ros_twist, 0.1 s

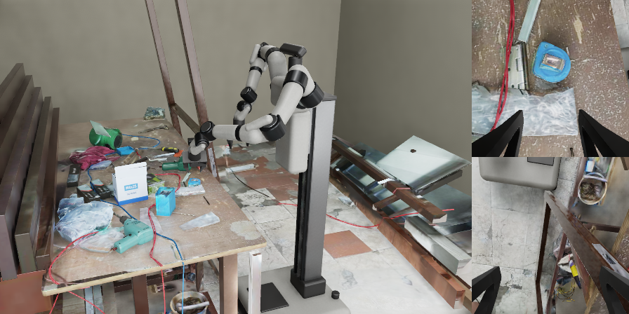R 157 -215 135, -1 0 -100, 99 12 -1, 89. L 427 -61 102, -10 -47 -88, -98 19 0, 50. Camera 897 1687 820, -33 -88 -34, -93 36 0

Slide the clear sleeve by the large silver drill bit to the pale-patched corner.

right_twist: {linear: {x: 0.000, y: 0.000, z: 0.000}, angular: {x: 0.00, y: 0.00, z: 0.00}}
right_gripper: {position: 0.089}
left_twist: {linear: {x: 0.015, y: 0.141, z: -0.011}, angular: {x: 0.17, y: 0.02, z: -0.01}}
left_gripper: {position: 0.044}
